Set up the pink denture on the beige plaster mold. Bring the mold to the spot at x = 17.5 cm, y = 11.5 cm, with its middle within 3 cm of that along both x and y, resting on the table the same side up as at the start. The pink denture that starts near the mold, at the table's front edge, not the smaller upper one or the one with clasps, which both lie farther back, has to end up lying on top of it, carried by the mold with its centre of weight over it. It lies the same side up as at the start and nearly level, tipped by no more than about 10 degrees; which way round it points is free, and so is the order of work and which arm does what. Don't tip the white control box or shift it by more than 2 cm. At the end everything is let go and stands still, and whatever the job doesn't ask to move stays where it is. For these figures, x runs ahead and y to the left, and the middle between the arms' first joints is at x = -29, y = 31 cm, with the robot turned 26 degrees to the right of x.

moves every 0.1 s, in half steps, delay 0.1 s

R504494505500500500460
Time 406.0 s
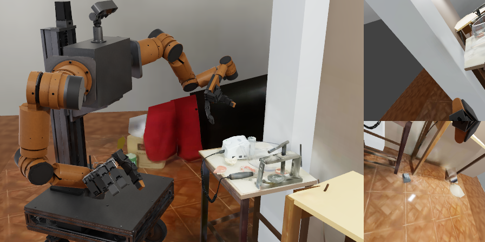C520 R456677566575561475532498595150e367670594 L566679808586538465463498407151e511661873

R510486509500500500460
R506490506500500500470
R501498502500500500470
hold
hold
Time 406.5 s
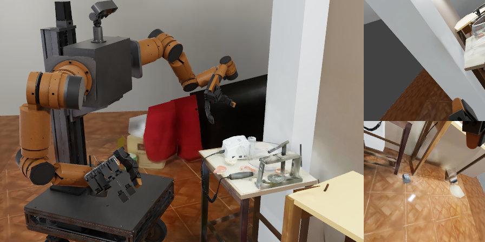C520 R457675567575561475532498595080e368671594 L566679808586538465463498407151e511661873

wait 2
R508504505503498501500e504502501
R533516520506492504500e518504502
R564530543510484509500e536510506
R590542567514478514500e555512510
R613546593517470517500e571512513
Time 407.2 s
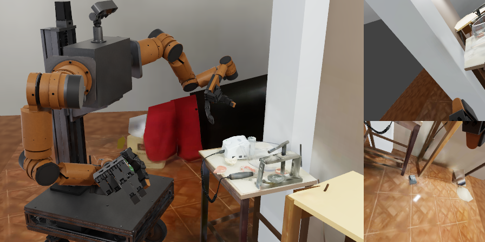C520 R467680574573567486524494597081e374672596 L566679808586538465463498407151e511661873

R629544621516462522500e583510517
R638540646513456523500e595504521
R637532665508452523500e604498522
R630522683503446525500e610488526
R620510690497444522500e610480528
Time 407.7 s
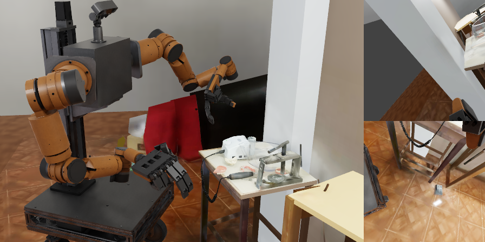C520 R503693613553582521486484598081e398672601 L566679808586538465463498407151e511661873

R603504690491444522500e612470532
R589494680484446521500e610460533
R573488667480448516500e603452533
R562484648475452513500e594444532
R553484621472458512500e586440531
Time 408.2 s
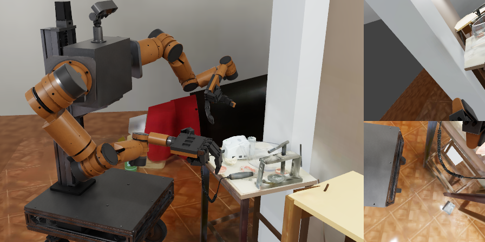C520 R527695663518594528442488580080e427662609 L566679808586538465463498407151e511661873

R546480598474462510500e574440528
R541476579474468505500e563440526
R536478557476474504500e552444526
R532478542478480504500e542450521
R529480528484486502500e531458521
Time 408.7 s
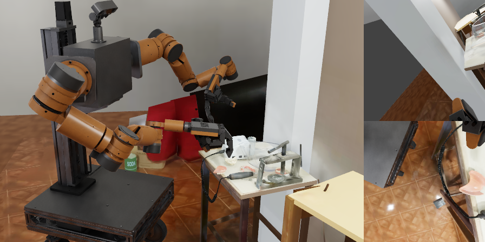C520 R538691686504600507420499560080e445647616 L566679808586538465463498407151e511661873

R521482518487490500500e522470513
R512490509493494498500e512482509
R504496505e503494503
hold
hold
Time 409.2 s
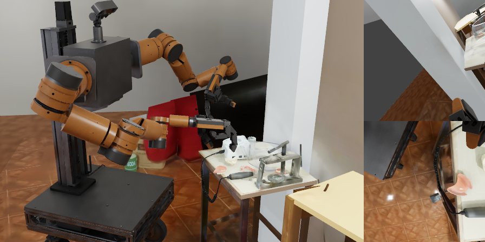C520 R542689689504600499416504554080e449641619 L566679808586538465463498407151e511661873

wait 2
R500510500499500503513
R503520501499502503513
R503520501
R501520502
R501518502
R500516500
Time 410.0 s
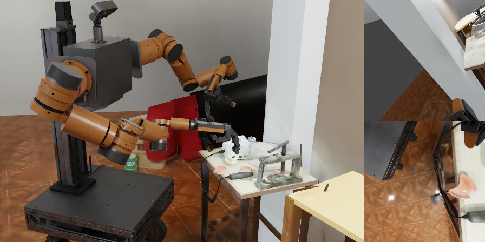C520 R543693689503600499416503555094e448642621 L566679808586538465463498407151e511661873

R500512500
R500510500501500502513
R501510502501500502513
R501510502
R500510500
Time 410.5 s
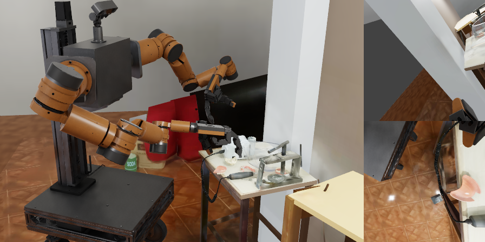C520 R543697690502600499416502555106e447643623 L566679808586538465463498407151e511661873

R500510500
R500508500
R500506500
R501506502
R501506502
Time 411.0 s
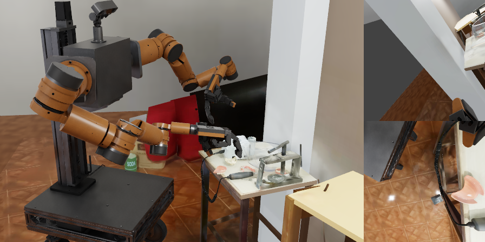C520 R543699690502600499416502555106e446643624 L566679808586538465463498407151e511661873

R500506500
R500506500
R500504500
R500504500
R500504500
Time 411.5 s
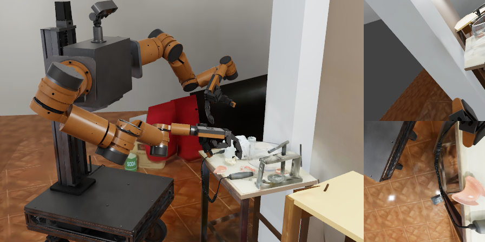C520 R543700690502600499416502555106e446644625 L566679808586538465463498407151e511661873

R500504500
R500506500
R501506502
R501504502
R500504500
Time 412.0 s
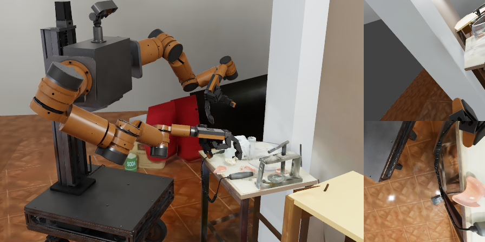C520 R543701690502600499416502554106e445644625 L566679808586538465463498407151e511661873

R500504500
hold
hold
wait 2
R502504499
R504508501501498502500
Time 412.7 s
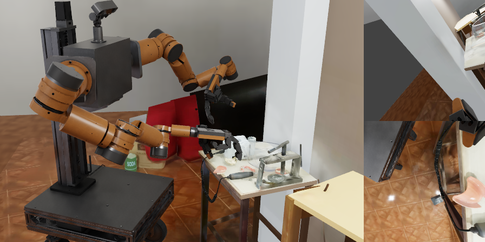C520 R543702690502600499416502555106e445644626 L566679808586538465463498407151e511661873

R504508501
R504506501
R503504501
R502504499
R504506499
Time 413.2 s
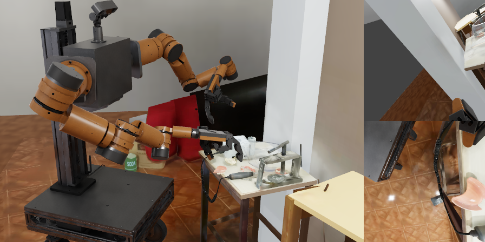C520 R544704690501600499416501554106e444644627 L566679808586538465463498407151e511661873

R503506501
R503504501
R502504499
R502504499
R503504501
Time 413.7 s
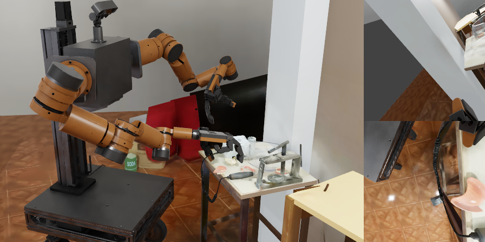C520 R545705690501600499416501554106e444644628 L566679808586538465463498407151e511661873

R500504500
R500504500e506494500
R500504500
R502504499
R502504499
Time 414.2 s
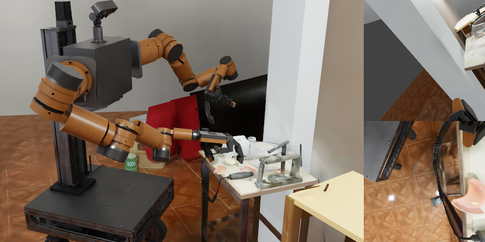C520 R545706690501600499416501554106e444644629 L566679808586538465463498407151e511661873

R500504500
hold
hold
hold
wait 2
R498500501502500499495
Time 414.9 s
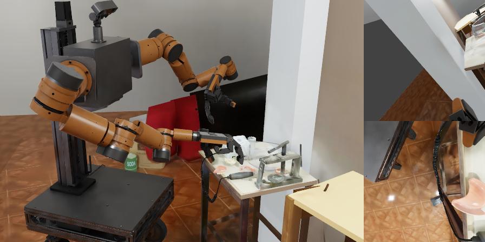C520 R545707690501600499416501554106e443644630 L566679808586538465463498407151e511661873

R496498499502500499495
R496498499500502500494
R494496502500500500495
R489496504500500500494
R488498502502500499494
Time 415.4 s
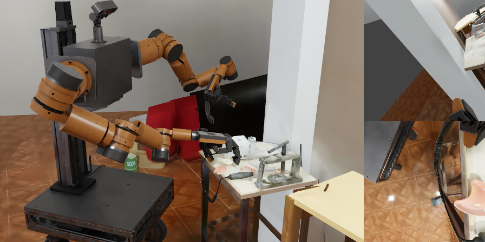C520 R544706691501600499416501554092e444644629 L566679808586538465463498407151e511661873

R492500503
R494498500500500500496
R491498503500500500495
R491498505
R494498502
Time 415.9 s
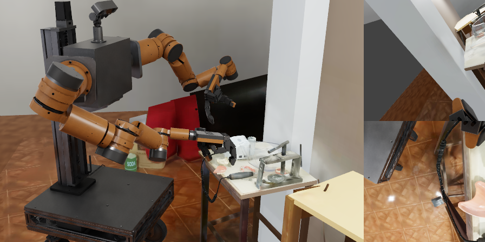C520 R541706691501600500416501554083e444644627 L566679808586538465463498407151e511661873

R494500502
R492500503
R492500503
R494500502
R496498501
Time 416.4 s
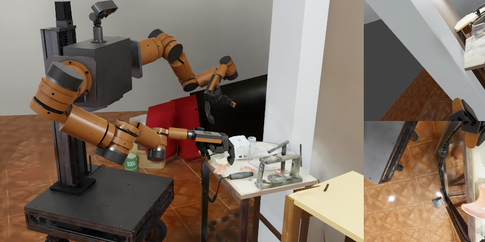C520 R540706692501600500416501554083e444645627 L566679808586538465463498407151e511661873

R496498501
R496500501
R494500502500500500494
R494500502500500500494
R496500501
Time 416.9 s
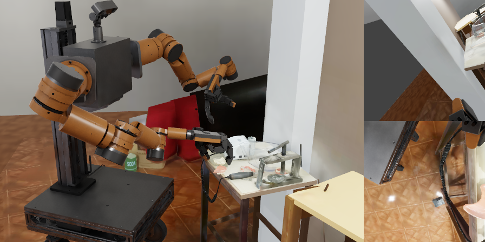C520 R539706692501600500416501554077e444645626 L566679808586538465463498407151e511661873

R496498501
R494498502
R494500500
R496500499
R496500501
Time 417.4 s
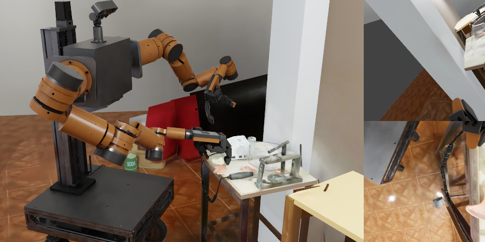C520 R537706692501600500416501554077e444645626 L566679808586538465463498407151e511661873

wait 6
R503496501
R504492501499502498500
R506484498
R508476497
R508472497
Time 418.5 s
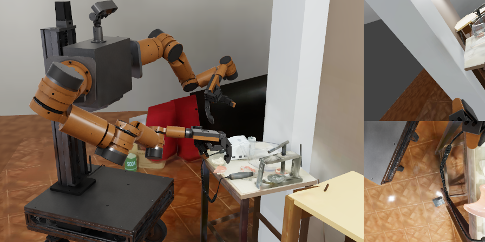C520 R538703692502600499416502554077e444645626 L566679808586538465463498407151e511661873

R508474497
R508474497
R508474497
R504484499
R502496499
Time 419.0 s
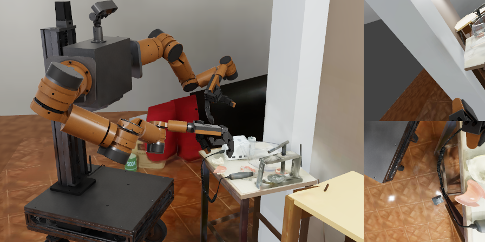C520 R540697692502600499416502555077e447642623 L566679808586538465463498407151e511661873

hold
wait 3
R504496499501498497500e502500493
R515488495502492493500e509498478
R526482489502486489500e515496458
R531478480503482484500e517494441
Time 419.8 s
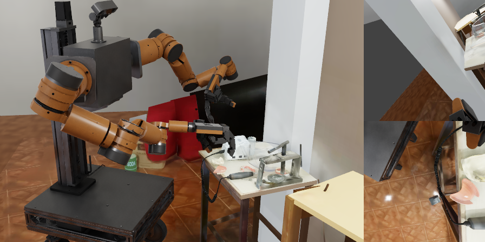C520 R542694691506600501414504551077e449642619 L566679808586538465463498407151e511661873

R528478473503476484500e518492426
R517484466501472485500e516488415
R504494458498472488500e512484410
R491504452494472494500e506482411
R483514449493472498500e501480415
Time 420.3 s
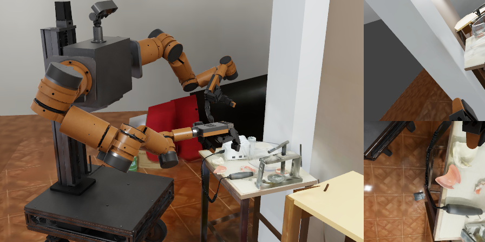C520 R545690684517598506405515527077e453639598 L566679808586538465463498407151e511661873

R477522442494476500500e497478420
R475524448492482501500e494480436
R478520457492488503500e494486453
R486512473494494502500e496492472
R497504491e498496490
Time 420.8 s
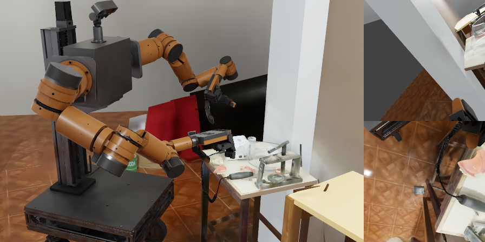C520 R539696673515599503401515508077e452634581 L566679808586538465463498407151e511661873

hold
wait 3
R502510495
R507522491
R509526490
R506516494e488520502
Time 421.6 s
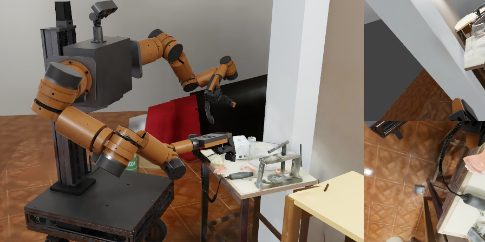C520 R540699671515599503401515507077e452634581 L566679808586538465463498407151e511661873

R504516494500498500505e485524501
R506522494503500501505
R504514494
R501514497
R501520497
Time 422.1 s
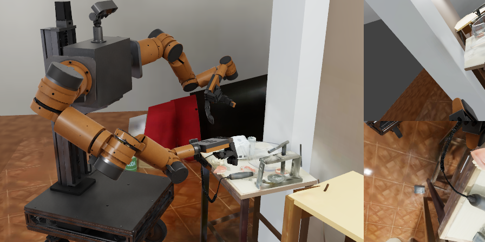C520 R541704669515599503401515507082e450638582 L566679808586538465463498407151e511661873

R502516499
R500514500e489518506
R500516500e488520507
R500516500
R503514501
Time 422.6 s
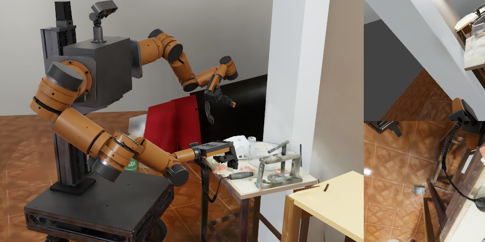C520 R541708669515599503401515507082e448641584 L566679808586538465463498407151e511661873

R507512502
R504506501
R505500502499500498489
R510500503500500500489
R510502503
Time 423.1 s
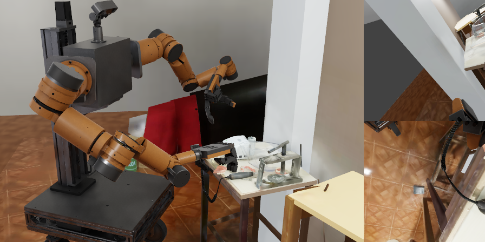C520 R543710669515599503401515507071e448642587 L566679808586538465463498407151e511661873

R507502502e494508506
R503500501499500498493e492510503
R502500499500500500493
R500500500500500500494
R502500499500500500495
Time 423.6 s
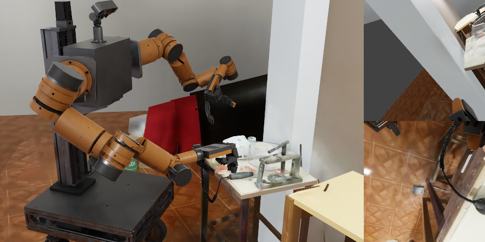C520 R544710670515599503401515507061e448642588 L566679808586538465463498407151e511661873

R500500500501500502494
hold
hold
R499498498e492508496
R497488492e490506484
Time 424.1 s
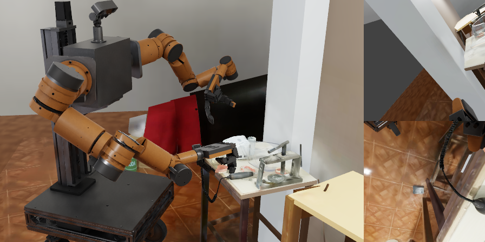C520 R544710670515599503401515506053e448642588 L566679808586538465463498407151e511661873

R497478491
R499484492
R501494496
hold
hold
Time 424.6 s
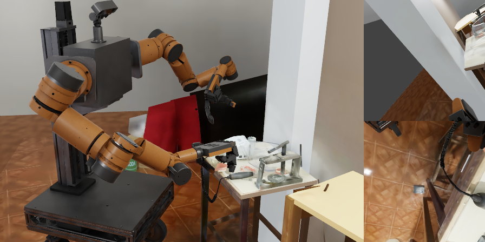C520 R544707668515599503401514507052e447642584 L566679808586538465463498407151e511661873

hold
R500486500
R498476501
R500472500
R502482499
R499482504
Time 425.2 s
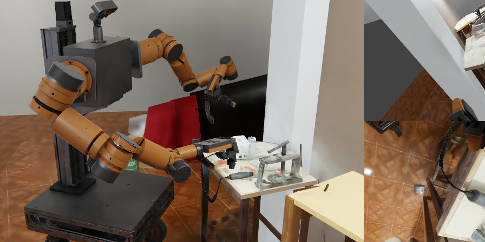C520 R543702668515599503401514507052e447642582 L566679808586538465463498407151e511661873

R497476510500504500500
R500484506e490514502
R497494516501504502500
R496494525501508502500
R494494525503508501500
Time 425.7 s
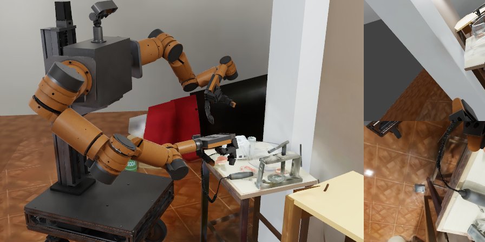C520 R543699671515599502402514511052e445644583 L566679808586538465463498407151e511661873

R496498523501508502500
R495500527501510502500
R494500530501510502500
R493502528501508504500
R496500518501506502500
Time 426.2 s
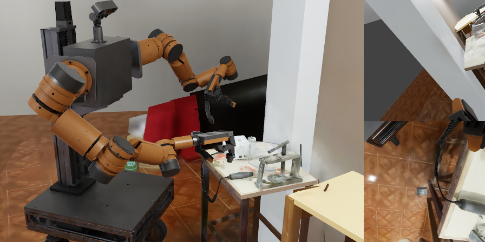C520 R542698678513599500403513519052e443650592 L566679808586538465463498407151e511661873

R495500517501506502500
R496500518501506502500
R497500520500506500500
R498500518500506500500
R497500516501506502500
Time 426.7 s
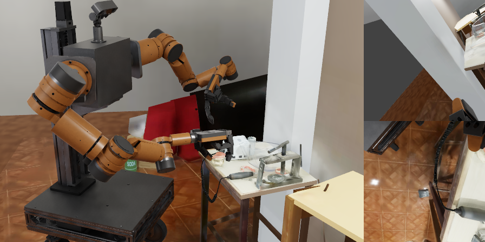C520 R541699683512599499404512526053e441652599 L566679808586538465463498407151e511661873

R497500514
R497500514501504502500
R501500508
R498502507
R499504504500502500500
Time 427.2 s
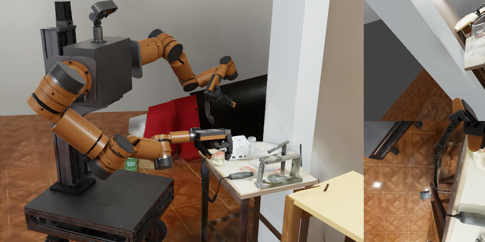C520 R541699685511599499405511529053e441653604 L566679808586538465463498407151e511661873

R500506506
R498504507500502500500
R499504504
R499504504
R499502503500502500500
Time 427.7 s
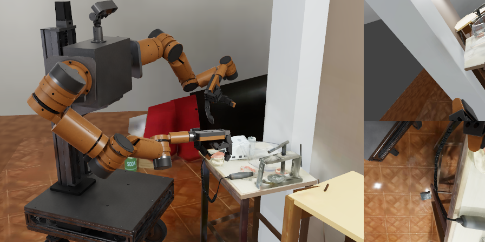C520 R541700687511599499405511531053e440653607 L566679808586538465463498407151e511661873

R499502503
R501504502e510490498
R500504500e511490496
R500504500
R500504500
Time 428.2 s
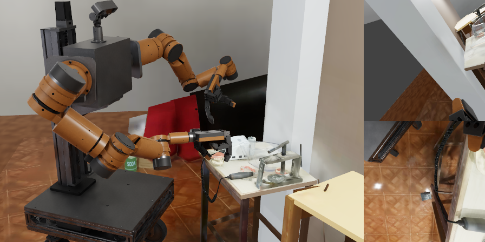C520 R541701687511599499406511532052e441652607 L566679808586538465463498407151e511661873

R500504500
R500504500
R500504500
R500504500
R500504500
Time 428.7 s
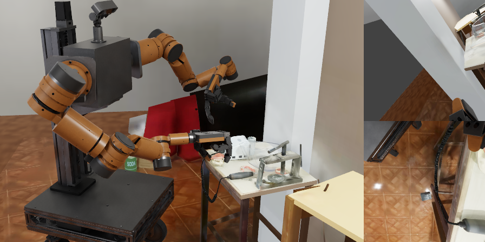C520 R541703687511599499406511532052e441652608 L566679808586538465463498407151e511661873

hold
Re508492497
Re508492497
hold
hold
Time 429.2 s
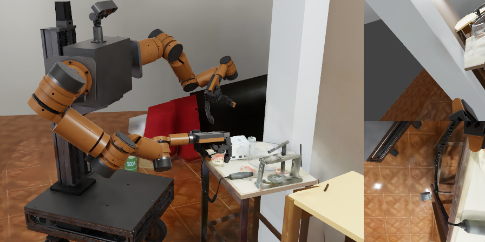C520 R541703687511599499406511532052e442652608 L566679808586538465463498407151e511661873

hold
hold
hold
hold
hold
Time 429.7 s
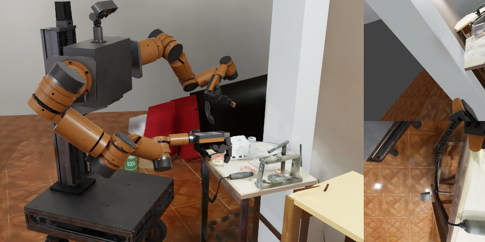C520 R541703687511599499406511532052e442652608 L566679808586538465463498407151e511661873

R497500499501500502525
R496500499503502501525
R492498501502502499512
R487494500
R491484499
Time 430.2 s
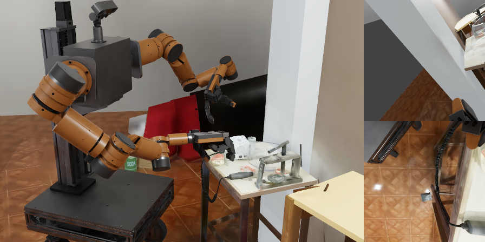C520 R539702687511599499406510532083e442652607 L566679808586538465463498407151e511661873

R497476499
R500474500
R498472501
R498474501e511488490
R496476501e511488490
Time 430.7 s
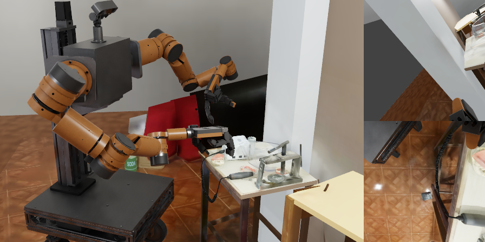C520 R538696687510599499406510533082e442652605 L566679808586538465463498407151e511661873

R492476503
R491476503
R490474502
R490474502
R491474503
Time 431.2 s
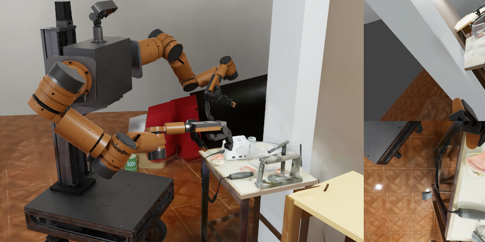C520 R536689688511599499406510533082e444650603 L566679808586538465463498407151e511661873

R491474503
R491478503
R496490501
hold
hold
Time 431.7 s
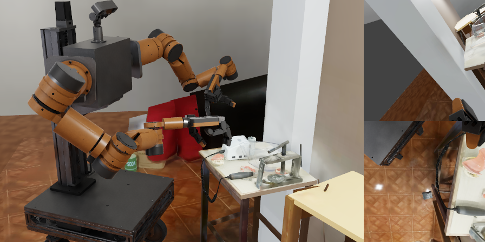C520 R535684688511599499406510533082e444650602 L566679808586538465463498407151e511661873

hold
hold
hold
hold
hold
